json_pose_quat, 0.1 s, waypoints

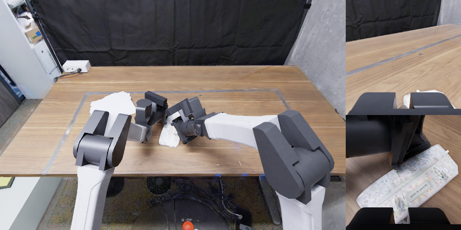R 440 2 14, 52 39 -76, 61 -79 1, 0. L 596 60 12, 81 -54 -21, -56 -83 0, 0. Camera -12 39 633, 69 0 -72, -1 -100 -1
{"right": {"position": [0.440, 0.002, 0.014], "rotation": [0.109, -0.886, -0.306, -0.331], "gripper": 0.000}, "left": {"position": [0.596, 0.060, 0.012], "rotation": [0.184, 0.743, -0.225, 0.603], "gripper": 0.000}}

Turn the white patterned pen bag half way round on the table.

{"right": {"position": [0.427, -0.021, 0.048], "rotation": [0.118, -0.882, -0.312, -0.333]}, "left": {"position": [0.581, 0.015, 0.005], "rotation": [0.235, 0.727, -0.285, 0.578]}}
